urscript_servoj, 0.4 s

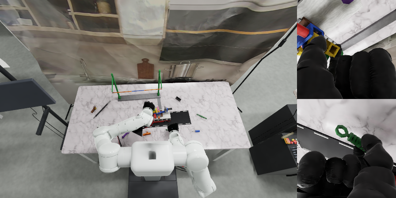R joints -121 -71 71 -121 -105 13 32, 312 -166 40, 5 22 -98, -96 27 1, 11, tips 9 -152 192, -4 -158 183, -12 -132 120, 20 -127 119, 24 -145 107. L joints 48 -62 -20 -113 78 41 -65, 438 -3 182, 4 -29 -96, 99 16 0, 16, tips -7 144 206, -4 163 190, -15 134 118, 3 130 110, 11 131 104. Camera -185 2 1382, 52 1 -85, -2 -100 -2
servoj([-2.1113, -1.2397, 1.2366, -2.1165, -1.8256, 0.2306, 0.5659]) # right
rq_move(225) # right
set_thumb([0.009, -0.152, 0.192]) # right
set_index([-0.004, -0.158, 0.183]) # right
set_middle([-0.012, -0.132, 0.120]) # right
set_ring([0.020, -0.127, 0.119]) # right
set_little([0.024, -0.145, 0.107]) # right
servoj([0.8298, -1.0877, -0.3577, -1.9799, 1.3567, 0.7090, -1.1274]) # left
rq_move(212) # left
set_thumb([-0.007, 0.144, 0.206]) # left
set_index([-0.004, 0.163, 0.190]) # left
set_middle([-0.015, 0.134, 0.118]) # left
set_ring([0.003, 0.130, 0.110]) # left
set_little([0.011, 0.131, 0.104]) # left

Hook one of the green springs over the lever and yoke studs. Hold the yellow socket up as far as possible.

rq_move(255) # right
set_thumb([0.009, -0.152, 0.193]) # right
servoj([0.7517, -1.1538, -0.3035, -1.9331, 1.4184, 0.6844, -1.2620]) # left
rq_move(227) # left
set_thumb([-0.008, 0.144, 0.206]) # left
set_ring([0.003, 0.130, 0.109]) # left
